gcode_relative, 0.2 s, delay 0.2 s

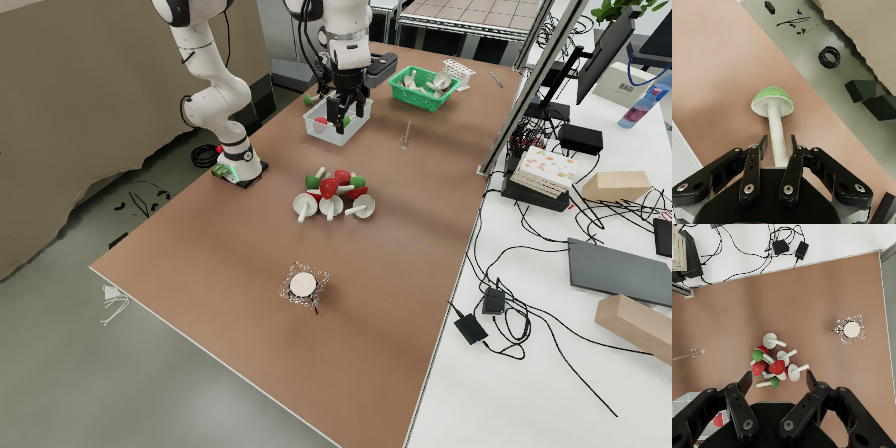R 566 -574 456, 5 2 -100, -15 -99 -3, 88. L -22 188 46, -38 -18 -91, -74 65 18, 42. Camera 851 -1144 874, -31 51 -80, 87 48 -2

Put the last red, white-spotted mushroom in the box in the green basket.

T2 G91 G1 X4.6 Y0.9 Z35.1 A0.0 B-0.1 C0.0 S42.1
